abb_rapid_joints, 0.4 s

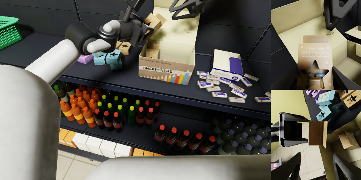R joints -87 29 -50 -52 54 68 -81, 575 -82 235, -2 83 -55, 62 -42 -66, 51. L joints -28 48 -21 -135 43 30 -9, 562 10 194, 65 -75 -16, -76 -60 -27, 48. Torso joints 702. Base. Camera 67 58 386, 69 -1 -73, -1 -100 0
T_ROB_R: MoveAbsJ [-87.0,28.6,-50.2,-51.8,54.4,68.1,-81.0], vmax, fine, tool0;
T_ROB_R: g_MoveTo 50.7;
T_ROB_L: MoveAbsJ [-27.6,48.0,-20.9,-134.7,42.6,29.8,-9.5], vmax, fine, tool0;
T_ROB_L: g_MoveTo 47.9;
Set_torso [701.7];
Set_base [0.0,0.0,0.0];

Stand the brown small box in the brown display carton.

T_ROB_R: MoveAbsJ [-86.5,29.3,-49.9,-51.9,56.2,69.0,-81.1], vmax, fine, tool0;
T_ROB_R: g_MoveTo 51.3;
T_ROB_L: MoveAbsJ [-27.6,49.8,-23.6,-135.5,42.2,26.0,-8.6], vmax, fine, tool0;
T_ROB_L: g_MoveTo 44.4;
